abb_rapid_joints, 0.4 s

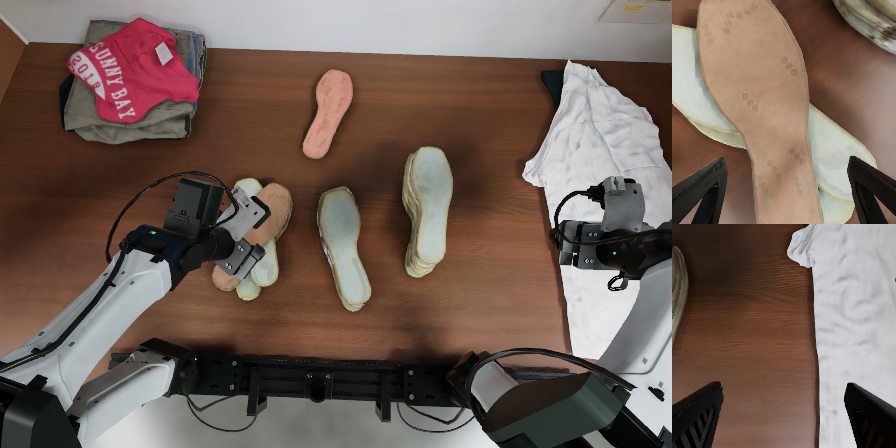R joints -46 76 64 -58 -20 -43, 243 -411 189, 46 2 -89, 2 -100 -1, 80. L joints -15 71 35 -32 9 22, 242 158 79, 31 -26 -91, -62 -79 1, 80. Camera 43 -25 810, 31 1 -95, 4 -100 0
T_ROB_R: MoveAbsJ [-45.8,76.3,63.9,-58.2,-20.0,-42.8], vmax, fine, tool0;
T_ROB_R: g_MoveTo 79.9;
T_ROB_L: MoveAbsJ [-14.7,71.5,35.2,-32.4,8.9,22.2], vmax, fine, tool0;
T_ROB_L: g_MoveTo 79.5;

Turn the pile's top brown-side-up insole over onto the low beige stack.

T_ROB_L: MoveAbsJ [-13.9,70.4,29.4,-29.5,7.7,19.2], vmax, fine, tool0;
T_ROB_L: g_MoveTo 80.1;
